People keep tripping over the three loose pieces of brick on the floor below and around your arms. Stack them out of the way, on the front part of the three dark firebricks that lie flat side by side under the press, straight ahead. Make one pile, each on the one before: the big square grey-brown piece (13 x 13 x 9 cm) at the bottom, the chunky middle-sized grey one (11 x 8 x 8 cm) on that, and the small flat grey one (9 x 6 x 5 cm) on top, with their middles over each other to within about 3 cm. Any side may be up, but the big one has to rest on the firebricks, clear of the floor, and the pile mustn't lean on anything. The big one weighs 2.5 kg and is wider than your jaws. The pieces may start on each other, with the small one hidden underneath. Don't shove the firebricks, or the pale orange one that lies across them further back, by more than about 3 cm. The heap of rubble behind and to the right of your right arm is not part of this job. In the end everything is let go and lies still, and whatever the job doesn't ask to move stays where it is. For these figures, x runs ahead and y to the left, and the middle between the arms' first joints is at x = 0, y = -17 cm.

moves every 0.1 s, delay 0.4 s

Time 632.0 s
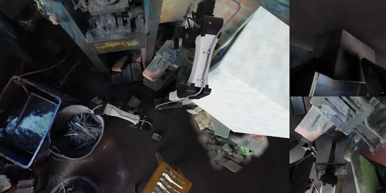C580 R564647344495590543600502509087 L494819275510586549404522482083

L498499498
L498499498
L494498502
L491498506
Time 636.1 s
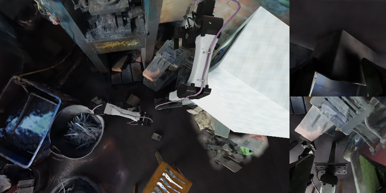C580 R564647344495590543600502509087 L491819281514586550405525482084

L494498506
L490498512
L474493517504499505500
L460488523508498511500
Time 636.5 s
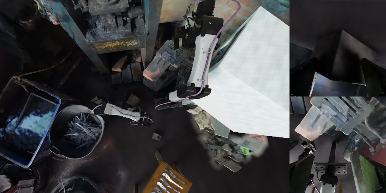C580 R564647344495590543600502509087 L491819281513586550405525482083

L459488524509498511500
L452486527511497514500
L444483530513497517500
L438481532514496519500
L432479534516496521500
L432479535516496521500
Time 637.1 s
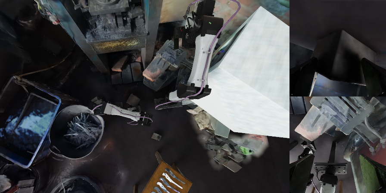C580 R564647344495590543600502509087 L491819281514586549405525482083

L432479535516496521500
L432479535516496521500
L432479536516496521500
L431479536516496521500
L431479536516496521500
L431479536516496521500
L431479536516496521500
L431479536516496521500
L431479536516496521500
L431479536516496521500
L431479536516496521500
L431479536516496521500
L500500500500500500500
hold
L498499501
L497499501
L494499505
L491499509
L472493515505498508500
L454487520510497515500
L445484523512496518500
L436481525514496522500
L429479528515495525500
L422477530517495527500
L418476532517494529500
L412474534519493531500
L413475536517492529500
L414475539516492527500
L416476540515493525500
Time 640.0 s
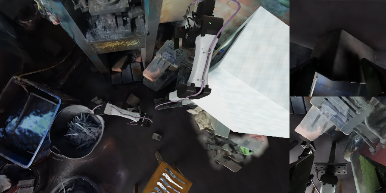C580 R564647344495590543600502509087 L490819281513585551404524484083

L415476543515493524500
L416476545515493523500
L416476545515494523500
L500500500500500500500
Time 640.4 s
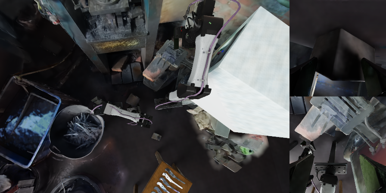C580 R564647344495590543600502509087 L489819281511584553404522484083

L500500500500500500500
L498499499
L497499500
L496499501
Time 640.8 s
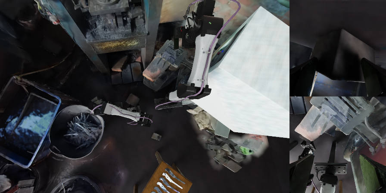C580 R564647344495590543600502509087 L489819282511585552404523483082

L496499501
L496499501
L493499505
L490498509
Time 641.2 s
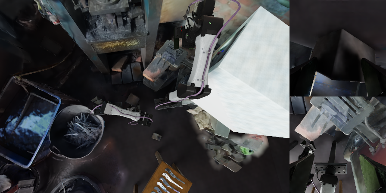C580 R564647344495590543600502509087 L489819282511585552404523482082

L473493514504499507500
L456487518508498514500
L447484521509497517500
L439482523511497520500
L432479525512496522500
L426477527514496525500
L420476529515495526500
L416474531515494528500
L417475534514493526500
L418476536513493524500
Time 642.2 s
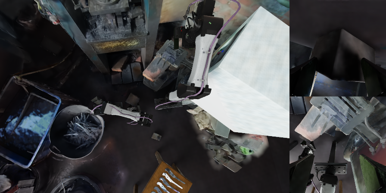C580 R564647344495590543600502509087 L489819282511584553404523483082

L418477539513494524500
L418477541513494523500
L420478543513494522500
L422478542513495521500
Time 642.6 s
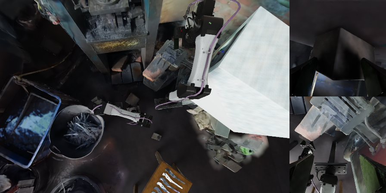C580 R564647344495590543600502509087 L488818282510583555404522484082

L427479540512496520500
L436481536511497518500
L444481532510497515500
L500500500500500500500
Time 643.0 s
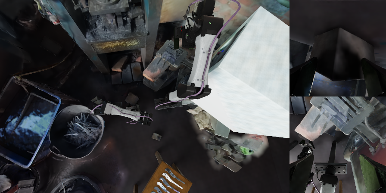C580 R564647344495590543600502509087 L485817286508583555404522482083

L500500500500500500500
L500500497
hold
hold
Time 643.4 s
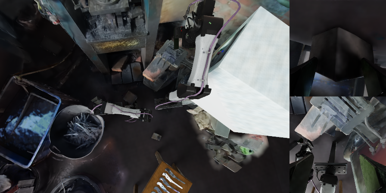C580 R564647344495590543600502509087 L481817289506583556404520480082

hold
hold
L496499504
L494499509
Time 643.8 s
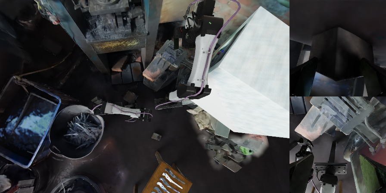C580 R564647344495590543600502509087 L481817289505583556404520480081

L484495512502500504500
L474491515504499507500
L469489517506499509500
L464487518507499510500
L460486520508498512500
L456485521509498513500
L453484522510498514500
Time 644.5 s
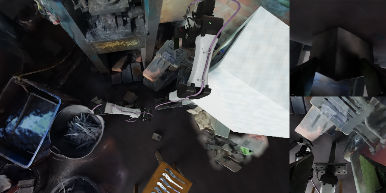C580 R564647344495590543600502509087 L481817289506583555404520480081

L450482522511498515500
L452483525511498513500
L454483528511498512500
L457484531511497511500
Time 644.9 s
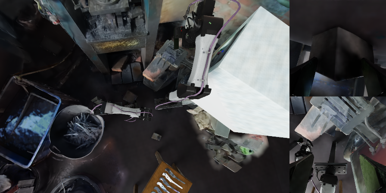C580 R564647344495590543600502509087 L481817290506583555404519481082

L461485531510497509500
L466487528509497507500
L471486527509498505500
L473485522509498505500
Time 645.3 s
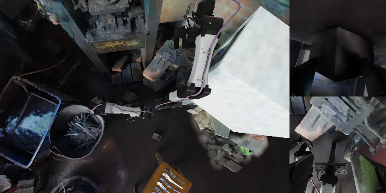C580 R564647344495590543600502509087 L480816292506583556404520481083

L475485519509498505500
L475485519511498506500
L474485519512497506500
L474485519512497506500
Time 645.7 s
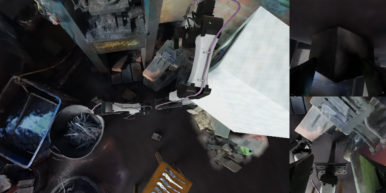C580 R564647344495590543600502509087 L478817296505583556404520479083

L475485519512497506500
L474485519512497507500
L475485519512497506500
L479487515510498506500
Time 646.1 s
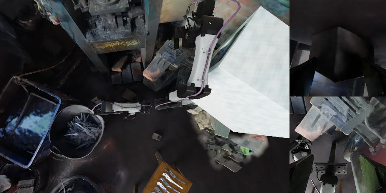C580 R564647344495590543600502509087 L478817296506584554404520479083

L483490510508498505500
L487492506506498504500
L491494502504499503500
L495497497502499502500
L499499494500499501500
R497512493498499500500 L501482486500499501500
R495524486496498500500 L504464480500500502500
R491542475493496500500 L498449483498483493500
R488548471495494499500 L497444488495465482500
R486553468496493499500 L498459495493447471508
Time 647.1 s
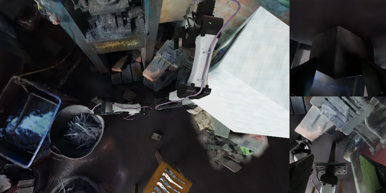C580 R564648344495590543600502509087 L478817294506583555404520481081

R486555470497493499500 L499473497491437466500
R486557472498493499492 L499487498490432466504
R486558473498492499492 L498493497489431468500
R485559472498492500490 L501497497490431469490
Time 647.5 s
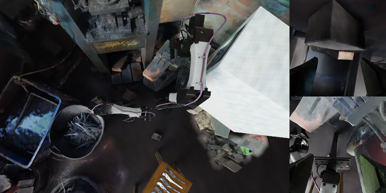C580 R561663334492595531599504511087 L473801291499583556408521467080

R483558473499493500494 L504500498491431469495
R480558473499492502491 L505501499493431469493
R476558473498493503494 L507501501495431470500
R469555474498492505492 L509501502497432470492
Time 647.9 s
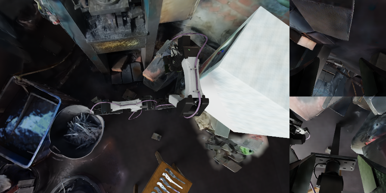C580 R556684321490597521598506519079 L468795293486586548459539418073

R461553474498492508495 L512501504499432469495
R451548476499490511491 L513500506502432469492
R443544478499490514494 L515500510505432468495
R435540482500485515491 L520501517508432468492
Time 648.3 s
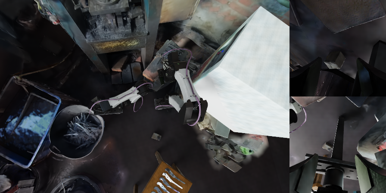C580 R550705308488598512595508530069 L462795294476591533533539414065

R430538483500482516494 L523501524511431467495
R428540490503475517493 L523501529514431468495
R427543496506471518500 L520501531515431470500
R429549507511465521500 L517501530515432472500
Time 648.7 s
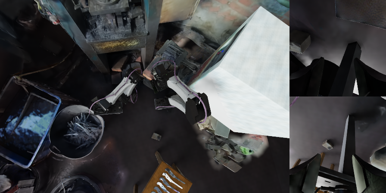C580 R537722297480598504587516546059 L455796291474595515587530461055

R431553513514460523500 L513501529514432473500
R435556521518456525500 L509501526513431474500
R433556528521452528500 L506500528513431475500
R434557533524451530500 L505500531514430476500
